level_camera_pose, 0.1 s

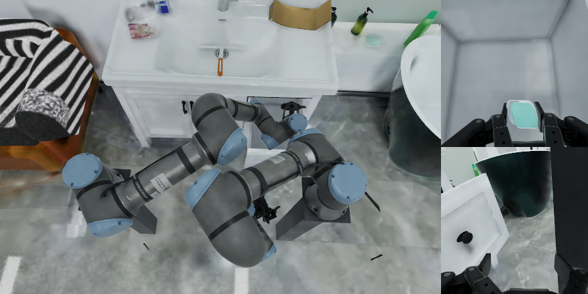R 245 1357 354, 76 42 50, 42 27 -87, 88. L 321 1392 726, 1 90 43, 100 1 -5, 40. Camera 1120, 1 92 40, 100 -1 0
R561839338576542550542527413088 L580848431501590543600501495040

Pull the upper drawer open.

L580853433501590543600501495007
